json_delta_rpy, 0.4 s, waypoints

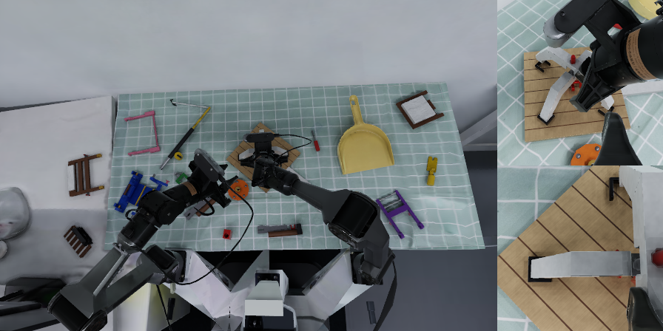R 337 4 94, 50 3 -86, 7 -100 1, 16. L 226 96 270, 51 -58 -64, -75 -66 0, 37. Camera 0 -11 1062, 30 6 -95, 1 -100 -6

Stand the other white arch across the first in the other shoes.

{"right": {"position": {"x": -1.1, "y": 0.5, "z": -0.9}, "rotation": {"roll": 0.0, "pitch": 0.1, "yaw": 0.1}, "grip": 0.00}, "left": {"position": {"x": -1.0, "y": -0.2, "z": -0.4}, "rotation": {"roll": 0.1, "pitch": 0.1, "yaw": 0.0}, "grip": 0.38}}
